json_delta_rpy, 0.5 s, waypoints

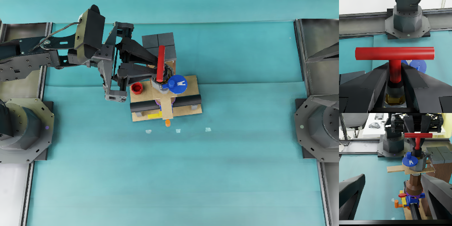R 1 -230 403, 0 99 -14, 100 0 -1, 60. L 68 27 308, -6 -97 -24, -100 7 -3, 10. Camera -158 -3 784, 26 2 -96, 0 -100 -2

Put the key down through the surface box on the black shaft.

{"right": {"position": {"x": 0.0, "y": 0.0, "z": -0.1}, "rotation": {"roll": 0.0, "pitch": 0.1, "yaw": 0.0}}, "left": {"position": {"x": 0.3, "y": -0.3, "z": -4.2}, "rotation": {"roll": 0.5, "pitch": 0.2, "yaw": 0.4}, "grip": 0.00}}
